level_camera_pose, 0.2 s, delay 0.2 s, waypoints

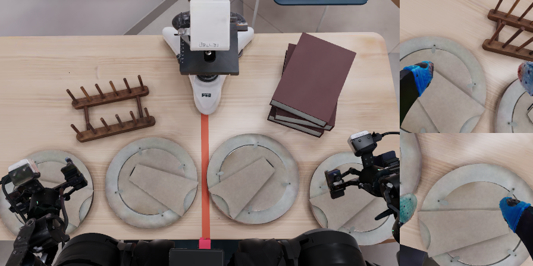R 334 884 230, -15 89 43, 95 1 32, 92. L -348 845 218, -26 59 77, 90 -14 41, 89. Camera 998, -1 94 34, 100 1 0
R584721308485589543595501532092 L413711305474559577590486541089

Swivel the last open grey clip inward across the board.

done
